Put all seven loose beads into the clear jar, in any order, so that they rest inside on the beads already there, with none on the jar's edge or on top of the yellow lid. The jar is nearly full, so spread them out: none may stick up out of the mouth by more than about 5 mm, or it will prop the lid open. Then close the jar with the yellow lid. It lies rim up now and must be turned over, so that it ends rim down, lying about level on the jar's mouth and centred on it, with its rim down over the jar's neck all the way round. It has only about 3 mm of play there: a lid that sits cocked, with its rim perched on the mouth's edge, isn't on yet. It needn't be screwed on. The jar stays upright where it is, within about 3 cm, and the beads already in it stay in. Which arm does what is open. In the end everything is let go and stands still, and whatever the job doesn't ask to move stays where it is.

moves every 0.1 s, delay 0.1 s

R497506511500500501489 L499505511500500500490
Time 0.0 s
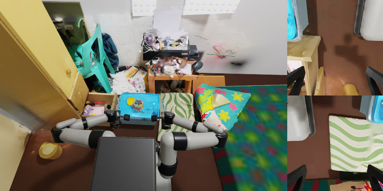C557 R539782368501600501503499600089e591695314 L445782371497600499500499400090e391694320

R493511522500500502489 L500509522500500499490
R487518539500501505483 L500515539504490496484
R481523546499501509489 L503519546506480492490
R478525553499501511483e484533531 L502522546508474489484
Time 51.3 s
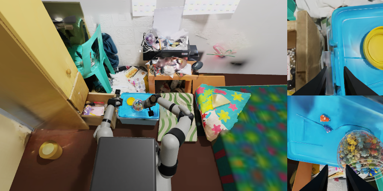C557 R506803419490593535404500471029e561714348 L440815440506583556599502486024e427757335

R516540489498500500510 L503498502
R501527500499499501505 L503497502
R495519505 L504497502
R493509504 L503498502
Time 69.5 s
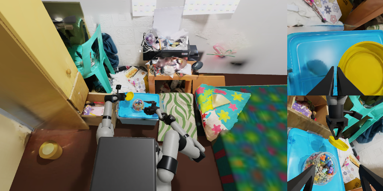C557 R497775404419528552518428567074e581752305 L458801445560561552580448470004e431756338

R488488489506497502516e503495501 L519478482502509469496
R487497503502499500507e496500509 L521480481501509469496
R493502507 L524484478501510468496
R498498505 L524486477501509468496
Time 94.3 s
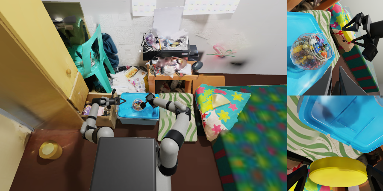C557 R523794422530594518448500586086e556703350 L461788424594529516533420450009e410741337

R510497499 L514504505504507536500
R502498500 L516502506504507535500
R498498500 L518501506504507535495
R498498500 L523499507505508534495
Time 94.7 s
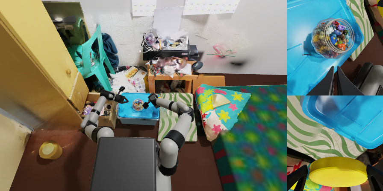C557 R527793422531593518448500585086e559702349 L464792425567573511564449443002e412733343

R498498500 L524498508505508534500
R498498500 L525498508504507534500
R498498500 L528499508503506528500
R498499500 L531499508503506523500
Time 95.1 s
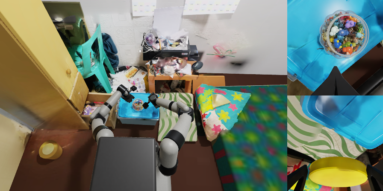C557 R527793422530593518448500585086e559702349 L474793427522597511573491432000e427727353

L520506506502503512500
L512511502501501503500
L499510501e502497501
L496507500e499496501
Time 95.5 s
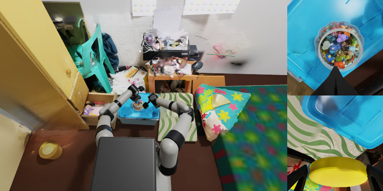C557 R527793422530593518448500585086e559701349 L480795428512598513571500430000e438725357

hold
L500496503
L500497503
L500498502
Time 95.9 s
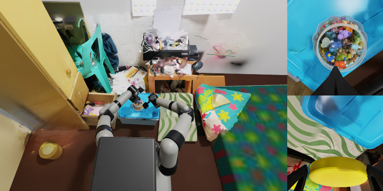C557 R527793422530594518448500585086e559701349 L479797427511599511572500431000e438725357

L500498502
L500498502
L500499502
L500498502
L500498502
L500498502
L500498502
L500498502
L500498502
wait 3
L500502501501501500500
L499504502
L498506501500501500500
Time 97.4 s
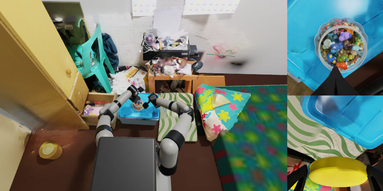C557 R527793422530594518448500585086e559701349 L480797429512598513571501430000e438724357

L499506499
L499507498498502500500e502493502
L501507499e503492502
L501505499499502499500
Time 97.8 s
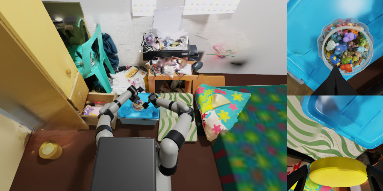C557 R527793422530594518448500585086e559701349 L478799430511599513571502429000e438724357

L504504499
L503506497
L502507497
L502506496
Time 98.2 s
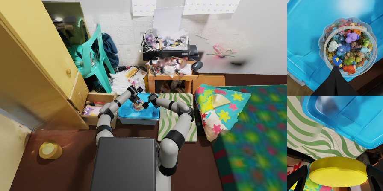C557 R527793422530594518448500585086e559701349 L478800430511598514570502428000e438723357

L503506495
L503506495e502497501
L503506494e501498500
L500505494499498501500
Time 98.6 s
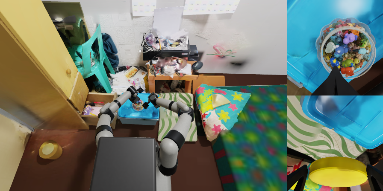C557 R527793422530594518448500585086e559701349 L479802429512598512569501428000e438723357

L502502495499497500500
L503502493
L504504493499499499500
L504503494499497500500
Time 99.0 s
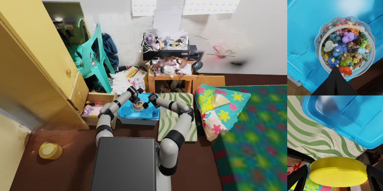C557 R527793422530594518448500585086e559701349 L479801429511598514571502430000e438723357

L502503493499495500500
L504503493499497499500
L505504493498498499500e501500500
L504503494498496500500e502499501
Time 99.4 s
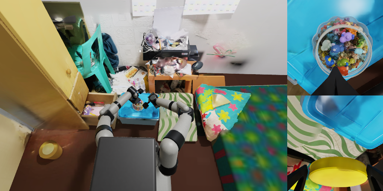C557 R527793422530594518448500585086e559701349 L480802427511598514575501434000e438726356

L502503495499497500500
L505502494499498500500
L505503494499496500500
L507503494499497499500
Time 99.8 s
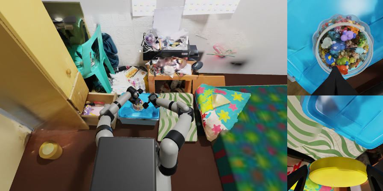C557 R527793422530594518448500585086e559701349 L479802427508598515579503438000e438726356

L509502494e502498501
L508502494498499499500e503495502
L500500500500500500500
L500500500500500500500
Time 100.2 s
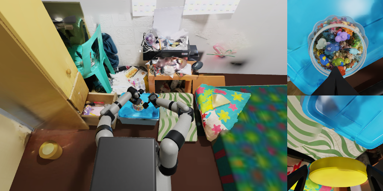C557 R527793422530594518448500585086e559701349 L482802426510598515579502439000e439727356

L501502497
L502502496
L501498497
L500494498
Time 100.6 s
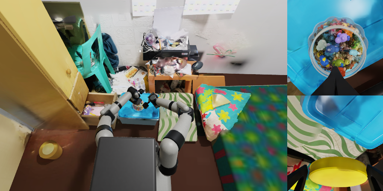C557 R527793422530594518448500585086e559701349 L482802426510598515579502439000e439726357

L496490499499502500500
L493486503499504500500
L490487503499506500500
L489489505500507500500
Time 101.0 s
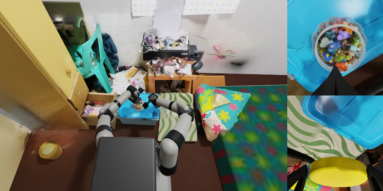C557 R527793422530594518448500585086e559701349 L480796427511598514576501435000e437722357

L491496503500504500500e496483501
L496499500e499490501
L500500498
hold
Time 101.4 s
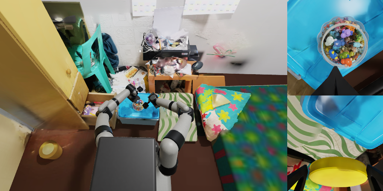C557 R527793422530594518448500585086e559701349 L479795428512598514573501432000e436717358

L499502498
L499502498
L499502498
L499502498
L500502498
L499502498
L499502498
L500502498
L500502498
L500502498
L500502498
L500502498
L499502499
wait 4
L504503497499496500528
L508505495498493501528
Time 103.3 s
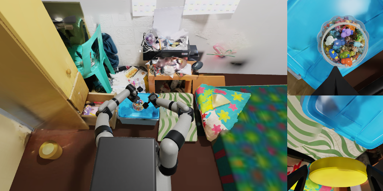C557 R527793422530594518448500585086e559701349 L478795428511598514574501433003e437718358

L511507494497491501521
L517510490497492500500
L512510493498495499500
L506510495e505497501
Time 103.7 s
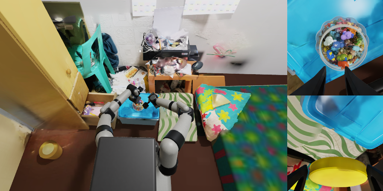C557 R527793422530594518448500585086e559701349 L480797427507599514581502442027e440722358

L502508498e503493502
L501505500
L503502503
L504505500
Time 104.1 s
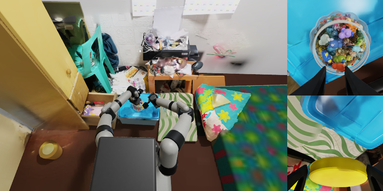C557 R527793422530594518448500585086e559701349 L480801425507599512582501443027e441722358

L504505499
L504505499
L503504498
L504505498
